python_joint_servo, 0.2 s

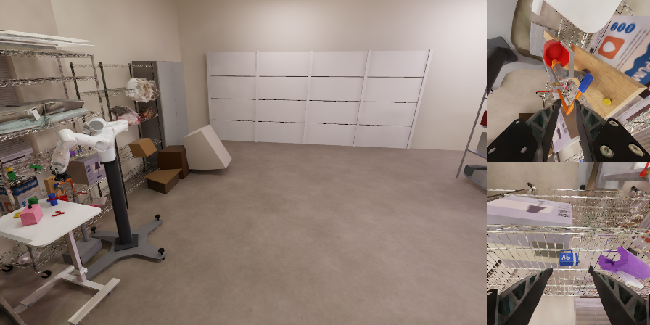R joints -9 31 16 -132 -34 -42 60, 304 -471 240, 47 -23 -85, 48 88 3, 65. L joints -37 -45 72 -118 131 5 8, 372 98 99, 25 -57 -78, 91 -14 39, 25. Camera -412 2536 1026, -32 -88 -35, -94 35 0
right.servo_j([-0.154, 0.543, 0.273, -2.296, -0.601, -0.739, 1.039])
right.gripper.move(0.065)
left.servo_j([-0.652, -0.781, 1.252, -2.060, 2.294, 0.085, 0.145])
left.gripper.move(0.025)

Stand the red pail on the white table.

right.gripper.move(0.066)
left.servo_j([-0.594, -0.706, 1.261, -2.112, 2.262, 0.085, 0.024])
left.gripper.move(0.026)
